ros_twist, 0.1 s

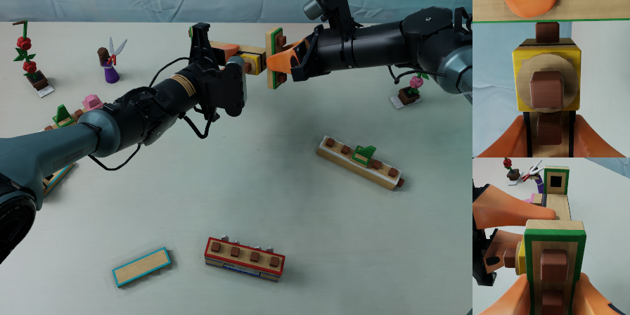R 448 -97 207, 33 78 -54, 78 -55 -31, 31. L 474 -17 175, 76 -57 -30, -42 -8 -90, 32. Camera -11 -3 706, 48 -3 -88, -2 -100 2

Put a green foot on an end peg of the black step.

right_twist: {linear: {x: -0.005, y: 0.002, z: 0.002}, angular: {x: 0.00, y: 0.00, z: 0.00}}
right_gripper: {position: 0.000}
left_twist: {linear: {x: 0.000, y: 0.000, z: 0.000}, angular: {x: 0.00, y: 0.00, z: 0.00}}
left_gripper: {position: 0.000}
